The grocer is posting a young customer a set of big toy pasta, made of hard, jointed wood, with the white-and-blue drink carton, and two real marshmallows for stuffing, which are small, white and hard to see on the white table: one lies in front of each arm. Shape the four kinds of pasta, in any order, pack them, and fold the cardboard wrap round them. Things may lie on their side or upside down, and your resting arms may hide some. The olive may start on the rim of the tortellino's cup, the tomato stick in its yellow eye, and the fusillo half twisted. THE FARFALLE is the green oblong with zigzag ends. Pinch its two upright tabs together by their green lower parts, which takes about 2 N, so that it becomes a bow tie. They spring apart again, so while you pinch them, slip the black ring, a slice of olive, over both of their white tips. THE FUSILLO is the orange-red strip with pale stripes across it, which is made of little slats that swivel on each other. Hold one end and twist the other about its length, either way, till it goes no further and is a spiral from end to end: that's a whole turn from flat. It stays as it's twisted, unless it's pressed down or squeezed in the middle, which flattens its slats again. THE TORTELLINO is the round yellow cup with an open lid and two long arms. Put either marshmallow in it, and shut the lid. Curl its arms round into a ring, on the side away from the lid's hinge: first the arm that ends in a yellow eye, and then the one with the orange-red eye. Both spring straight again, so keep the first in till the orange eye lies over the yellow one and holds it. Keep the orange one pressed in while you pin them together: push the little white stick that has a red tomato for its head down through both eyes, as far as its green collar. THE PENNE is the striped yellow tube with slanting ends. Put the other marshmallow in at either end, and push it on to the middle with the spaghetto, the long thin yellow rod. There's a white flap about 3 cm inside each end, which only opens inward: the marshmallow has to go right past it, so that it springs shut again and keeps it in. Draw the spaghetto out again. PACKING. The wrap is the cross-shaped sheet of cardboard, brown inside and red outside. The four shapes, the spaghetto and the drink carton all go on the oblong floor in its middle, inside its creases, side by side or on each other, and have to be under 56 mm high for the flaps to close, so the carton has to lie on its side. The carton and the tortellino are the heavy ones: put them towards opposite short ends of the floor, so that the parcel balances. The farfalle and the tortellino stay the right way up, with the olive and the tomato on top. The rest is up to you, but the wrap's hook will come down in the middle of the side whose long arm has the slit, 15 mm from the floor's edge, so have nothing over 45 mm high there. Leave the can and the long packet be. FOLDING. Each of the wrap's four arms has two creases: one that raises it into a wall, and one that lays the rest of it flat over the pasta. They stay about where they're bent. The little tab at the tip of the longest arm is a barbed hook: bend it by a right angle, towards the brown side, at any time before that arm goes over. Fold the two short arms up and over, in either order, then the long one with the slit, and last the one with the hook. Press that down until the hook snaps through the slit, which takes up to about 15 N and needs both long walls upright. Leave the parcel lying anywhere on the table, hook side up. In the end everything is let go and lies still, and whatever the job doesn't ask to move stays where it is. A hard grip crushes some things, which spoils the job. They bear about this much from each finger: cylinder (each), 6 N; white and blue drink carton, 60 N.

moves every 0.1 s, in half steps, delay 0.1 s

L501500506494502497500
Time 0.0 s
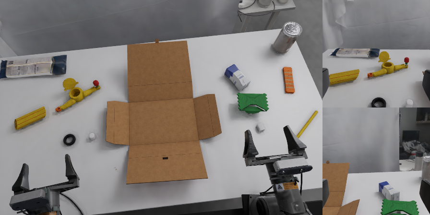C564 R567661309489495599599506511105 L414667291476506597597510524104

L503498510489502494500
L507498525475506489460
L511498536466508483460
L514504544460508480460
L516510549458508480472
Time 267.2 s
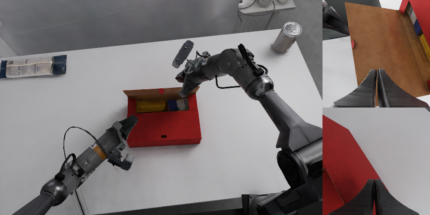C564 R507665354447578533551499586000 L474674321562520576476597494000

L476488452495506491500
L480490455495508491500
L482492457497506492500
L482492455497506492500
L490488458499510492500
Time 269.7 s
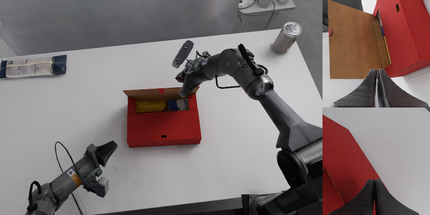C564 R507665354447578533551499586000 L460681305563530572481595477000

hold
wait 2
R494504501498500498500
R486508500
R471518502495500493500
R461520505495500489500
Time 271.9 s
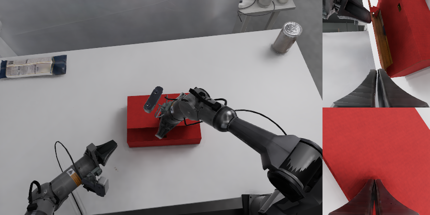C564 R494689328464591522551499586000 L460681306563530572481596478000

R505532475495500491500
R507530477495498493500
R507530479495498493500
R506526483495498493500
R508526483495500493500
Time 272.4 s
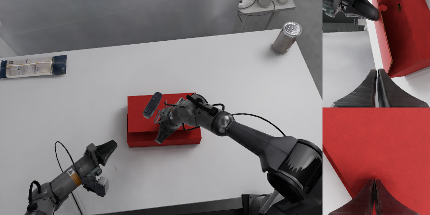C564 R493692325466591522551498586000 L460681306563530572481596478000

R508528483495500493500
R509532481493500491500
R509532481493500491500
R508526485495500493500
R508522487495498493500
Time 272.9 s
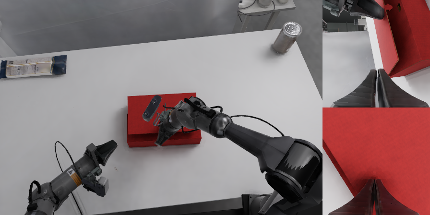C564 R493695324467592521551499586000 L460681306563530572481596478000

R508518489495498493500
R508516489495498493500
R508516489495500493500
R510514489497500495500
R507512491497500495500
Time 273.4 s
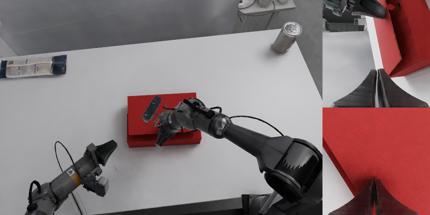C564 R494696323468592520551499586000 L460681306563530572481596478000

R507510493
R505504497
R504504499
R504502499
R502502498
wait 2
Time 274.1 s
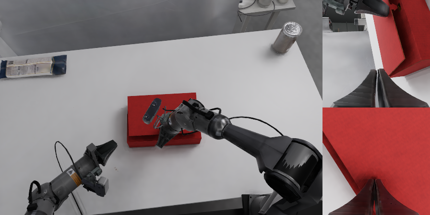C564 R494697323469593520551499586000 L460681306563530572481596478000

hold
R500502500
R500506498
R501514496
R501520494
R501524496
R503526496
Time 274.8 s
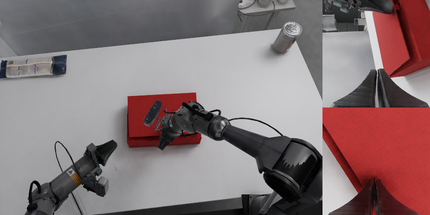C564 R495700321470594519551499586000 L460681306563530572481596478000

R507530495
R509538491
R514546488
R516546488
R516548488
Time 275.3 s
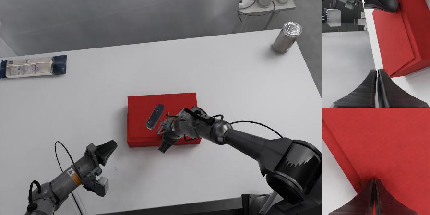C564 R496702321466591523551498586000 L460681306563530572481596478000

R516550488495500495500
R516556484493500493500
R519560482493500493500
R521564481491500491500
R521560483491500491500
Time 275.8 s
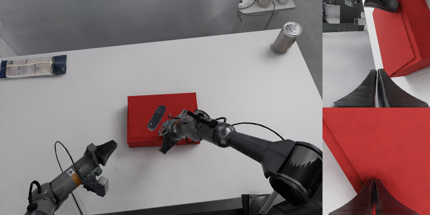C564 R496702321464590525551497586000 L460681306563530572481596478000

R523562483489500490500
R525566481489500488500
R525566479489500488500
R525566477488500486500
R525566477488500486500
